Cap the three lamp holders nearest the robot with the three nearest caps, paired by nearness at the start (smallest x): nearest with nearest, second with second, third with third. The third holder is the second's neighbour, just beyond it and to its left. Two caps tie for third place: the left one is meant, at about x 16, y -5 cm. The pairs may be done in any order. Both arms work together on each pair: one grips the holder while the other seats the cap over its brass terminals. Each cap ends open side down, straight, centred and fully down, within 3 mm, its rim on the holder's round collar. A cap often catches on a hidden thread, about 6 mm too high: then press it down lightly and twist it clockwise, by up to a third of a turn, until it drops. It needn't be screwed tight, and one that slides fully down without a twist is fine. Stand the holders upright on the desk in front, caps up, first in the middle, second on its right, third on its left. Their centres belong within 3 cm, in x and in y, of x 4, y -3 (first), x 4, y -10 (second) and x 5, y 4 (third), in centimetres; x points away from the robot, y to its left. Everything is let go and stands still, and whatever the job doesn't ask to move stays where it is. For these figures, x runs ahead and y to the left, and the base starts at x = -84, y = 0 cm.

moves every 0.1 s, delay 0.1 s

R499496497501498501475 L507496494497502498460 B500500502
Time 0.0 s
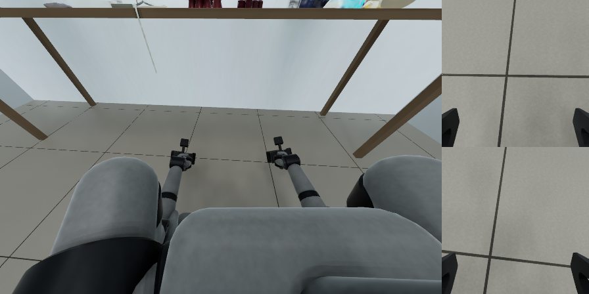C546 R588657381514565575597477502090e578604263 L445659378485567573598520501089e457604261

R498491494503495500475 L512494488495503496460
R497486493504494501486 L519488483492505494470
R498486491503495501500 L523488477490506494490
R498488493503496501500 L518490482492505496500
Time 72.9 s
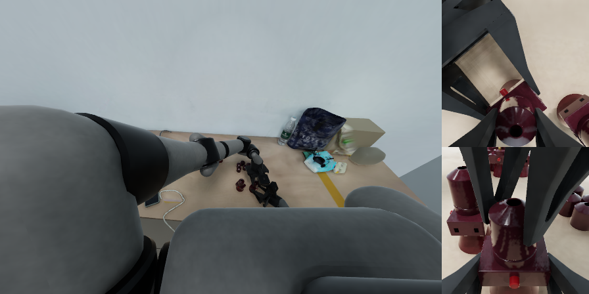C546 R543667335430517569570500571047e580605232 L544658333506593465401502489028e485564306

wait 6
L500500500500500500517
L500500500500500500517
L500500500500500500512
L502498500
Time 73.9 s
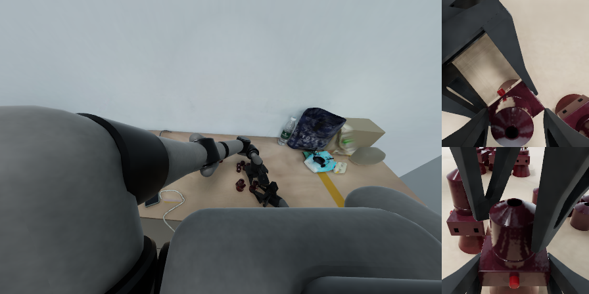C546 R543667335430517569570500571047e580605232 L543658333505593465401501489044e485564306

L502498500
L502498500
hold
L502498500
hold
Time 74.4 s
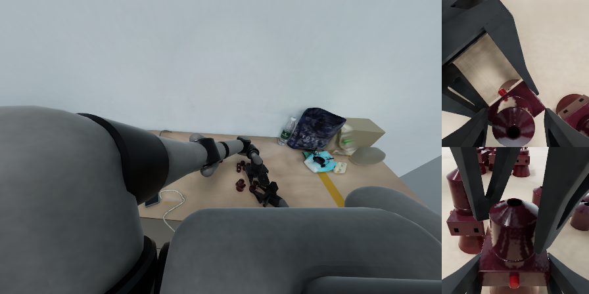C546 R543667335430517569570500571047e580605232 L543658333505593465401501489044e485564306

R500500500500500500515 L500494500
R500500500500500500515 L500490500
R500499500500500500511 L497479502
L491471505501498502500
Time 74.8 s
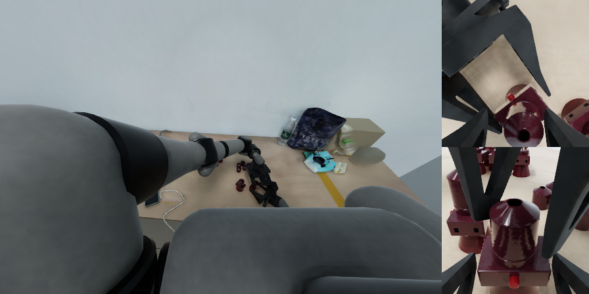C546 R543667335430517569570500571061e580605232 L545652332507593464401503489044e480562307

R503498497 L481476507501495502500
R507498493 L472486508501491502500
R513494488 L460496507501487502500
R517492483 L457499507501485501500
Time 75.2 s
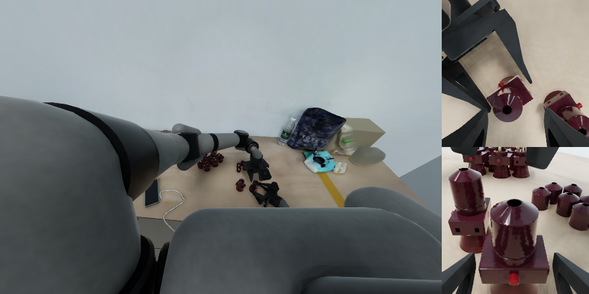C546 R545666334430517570571500571061e581604230 L538647333510593465402502479044e470558307

R512494485 L466498507500488501500
R505487490 L467498507500488501500
R502477494499500500500 L466497505501486500500
R503477497 L469497504501488500500
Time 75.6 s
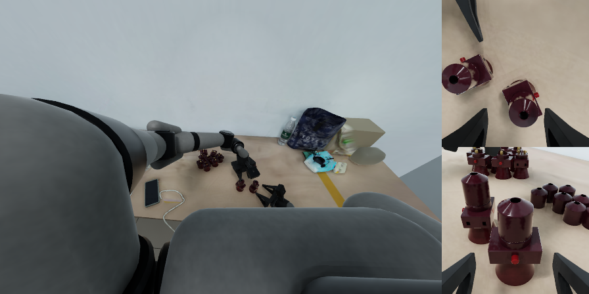C546 R548659330430517569570500571061e586601225 L526646335516593467408502462044e456555306

R500479499498501498500 L461499507500487502500
R494477501496502498500e519484493 L462497506500485501500
R492476502498501498500e519485496 L468497504501487500500
R484486507497501497500 L465498505501487501500
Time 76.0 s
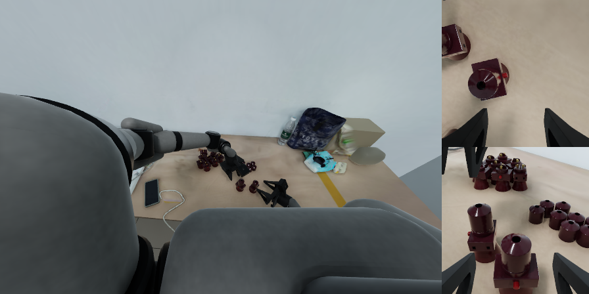C546 R546649331431521570571500570061e591597222 L511646337521593471417501444044e444551302

R475492513495503496500 L465497504500486501500
R472492514496502496500 L467496505500487501500
R474490519498503497500 L466497505500488501500
R474496521497504496500 L468497504501488500500
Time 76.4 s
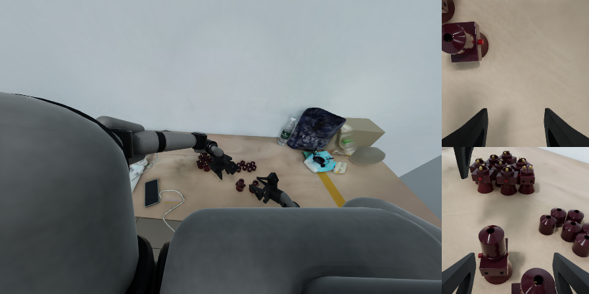C546 R537649335435529570573501568061e591597224 L501645338525593474427500432044e437548298

R467496520497503496500e491510521 L466497504501487500500
R481494515499502497500e496505515 L477498503500492501500
R484493517499502497500 L478498503500492501500
R477498518497503496500 L475497503500489500500
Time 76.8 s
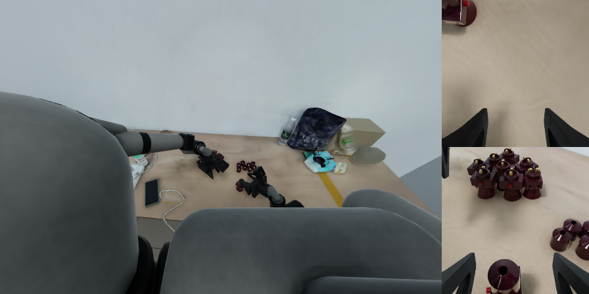C546 R527649340438536569575501566061e587601230 L491645339528594478437500423044e431545294

R466496521497503497500 L467496505501486500500
R482495516499503497500 L474498504501491501500
R485496517499503497500 L478497503500492501500
R477499517497503496500 L477496504500489500500
